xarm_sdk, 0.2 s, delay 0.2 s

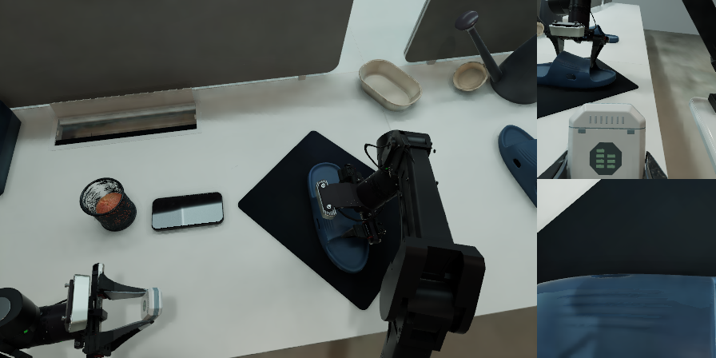R 409 -342 60, -5 46 -89, 100 5 -3, 82. L 248 29 158, 10 -99 -8, -99 -10 7, 44. Camera 134 -162 759, 48 -5 -87, -10 -99 0
right.set_servo_cartesian([409.2, -342.5, 60.3, -178.2, -27.2, 92.0])
right.set_gripper_position(792)
left.set_servo_cartesian([247.8, 28.9, 157.6, 139.6, -83.8, -43.7])
left.set_gripper_position(430)

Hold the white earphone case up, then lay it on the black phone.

right.set_servo_cartesian([410.7, -340.1, 58.3, -179.0, -27.7, 92.8])
right.set_gripper_position(406)
left.set_servo_cartesian([233.0, 26.6, 170.8, 27.6, -89.1, 65.2])
left.set_gripper_position(0)
